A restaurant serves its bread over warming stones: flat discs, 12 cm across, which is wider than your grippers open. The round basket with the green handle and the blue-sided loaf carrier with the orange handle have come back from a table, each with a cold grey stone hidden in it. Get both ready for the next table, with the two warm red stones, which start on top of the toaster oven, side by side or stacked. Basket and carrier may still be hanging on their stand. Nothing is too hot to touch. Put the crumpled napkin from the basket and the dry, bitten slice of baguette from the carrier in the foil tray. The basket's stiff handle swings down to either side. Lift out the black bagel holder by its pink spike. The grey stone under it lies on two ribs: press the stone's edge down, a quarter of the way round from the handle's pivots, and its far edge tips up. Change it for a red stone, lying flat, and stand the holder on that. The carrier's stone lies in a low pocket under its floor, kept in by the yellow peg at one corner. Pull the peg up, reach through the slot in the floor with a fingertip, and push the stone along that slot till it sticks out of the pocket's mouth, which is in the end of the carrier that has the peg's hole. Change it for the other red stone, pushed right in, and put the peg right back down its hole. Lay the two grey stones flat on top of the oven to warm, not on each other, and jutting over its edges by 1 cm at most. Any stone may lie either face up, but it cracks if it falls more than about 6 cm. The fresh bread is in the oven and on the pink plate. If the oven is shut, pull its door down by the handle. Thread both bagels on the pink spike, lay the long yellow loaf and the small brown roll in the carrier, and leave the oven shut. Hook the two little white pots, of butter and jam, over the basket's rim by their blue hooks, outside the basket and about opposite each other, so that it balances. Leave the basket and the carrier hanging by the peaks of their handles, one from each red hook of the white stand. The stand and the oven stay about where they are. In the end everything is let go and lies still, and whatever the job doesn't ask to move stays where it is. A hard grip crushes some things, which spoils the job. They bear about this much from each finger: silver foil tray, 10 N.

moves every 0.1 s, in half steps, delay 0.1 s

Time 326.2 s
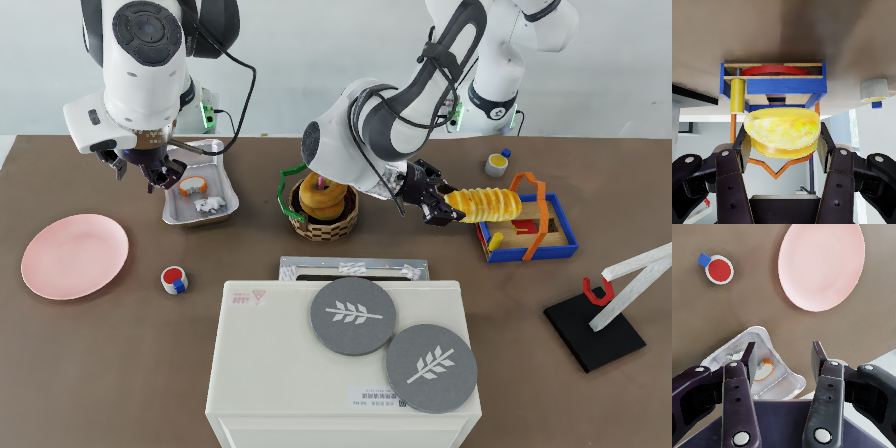C554 R423665388468592520410463523047e409589486 L567701408582556511489498599056e580600474

L598512514
L602514512
L592516514
L584516511498506502490
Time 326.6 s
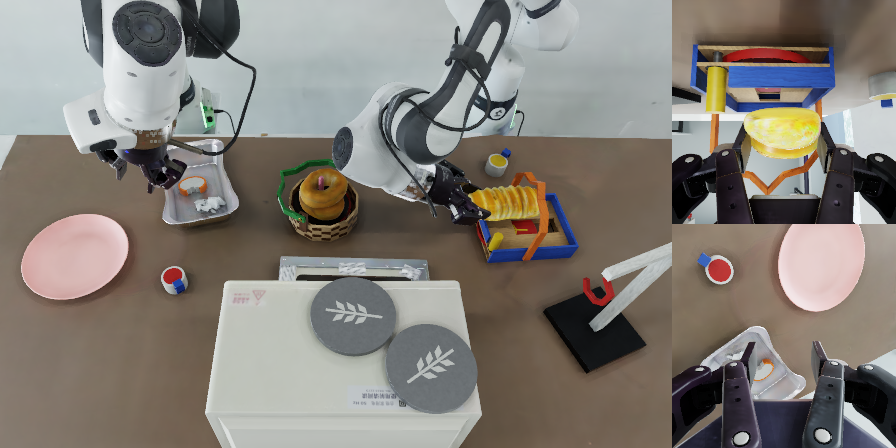C554 R423665388468592520410463523047e409589486 L582704412582556514484498599056e585596478

L568520509498508500490
L554526507496508500490
L534530503496510500490
L520534498496510500490
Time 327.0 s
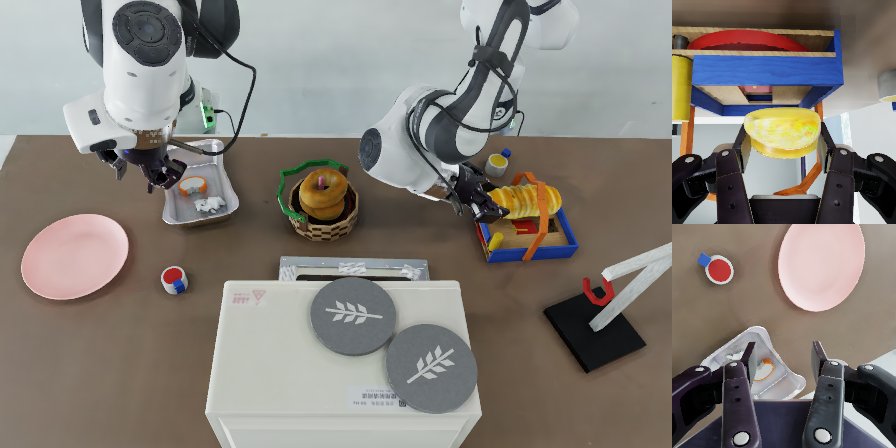C554 R423665388468592520410463523047e409589486 L590707415582556515484497599056e588594481

L510524492496508500490
L506514488494506500490
L504506484494506498490
L504504482494506498490
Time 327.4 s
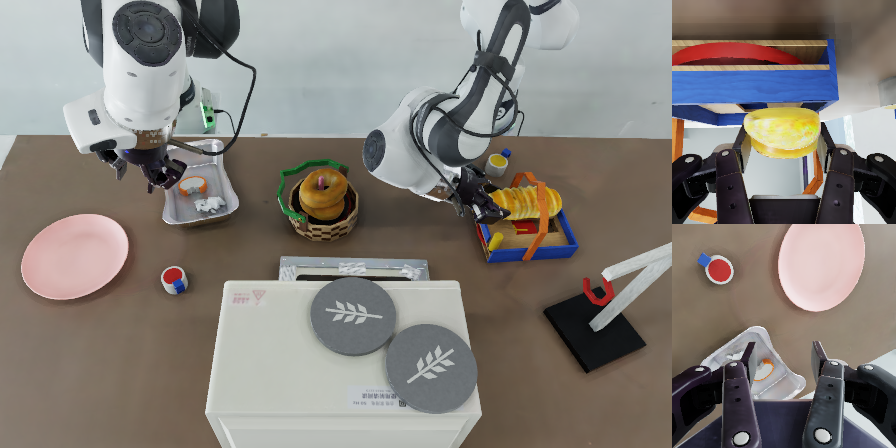C554 R423665388468592520410463523047e409589486 L591710417581556515485496599056e589594481

L504504482494506498514
L504504482494506498514
L502504486494504500514
L500504490496502500510
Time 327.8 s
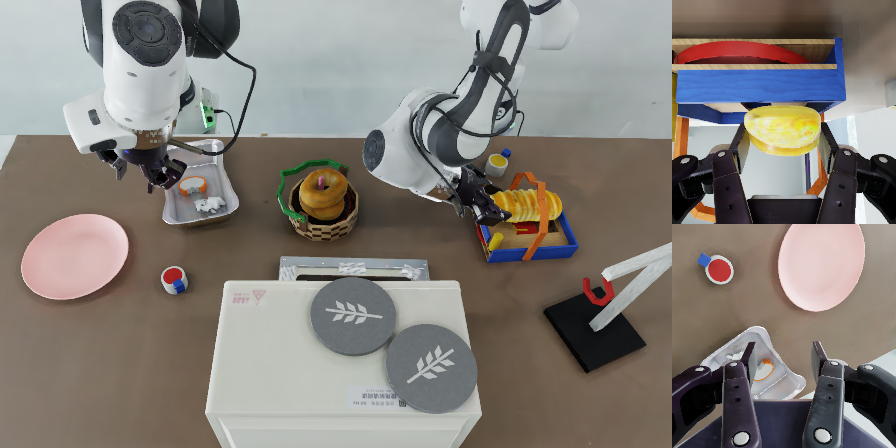C554 R423665388468592520410463523047e409589486 L592710415582556512487498599070e589594481

L478486492
L456466493
L428440485500504502500
L406416480502504502500
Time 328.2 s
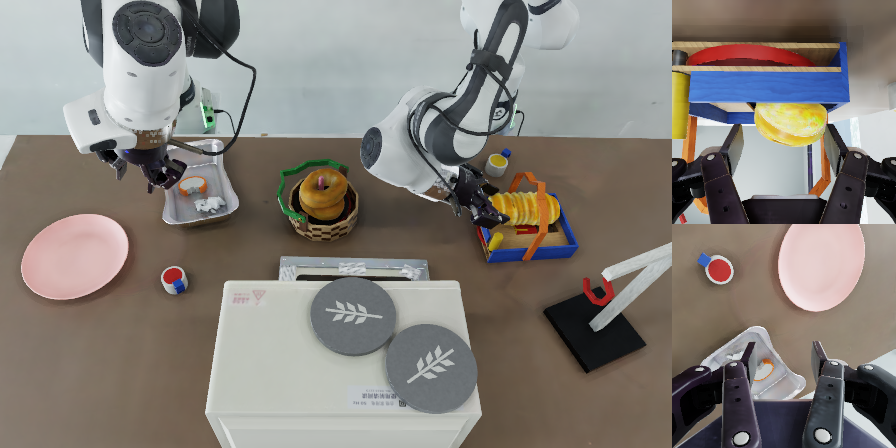C554 R423665388468592520410464523047e409589486 L588708413582556509489500599070e588594482

L387420456512524514506
L375432436524542524506
L369452416531566535506
L370468398533580541500
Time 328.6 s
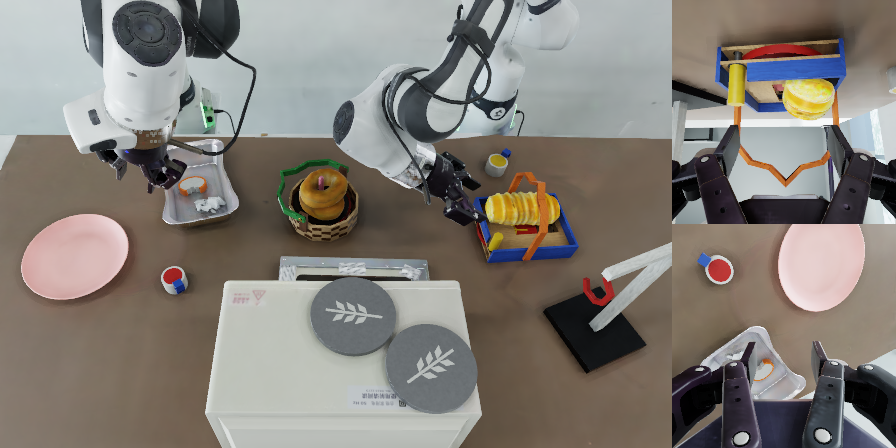C554 R423665388468592520410464523047e409589486 L574699406579562499504496600075e587593483

L376474390529592539500
L384476386523598536500
L388476386515602530500
L392476388510604526500
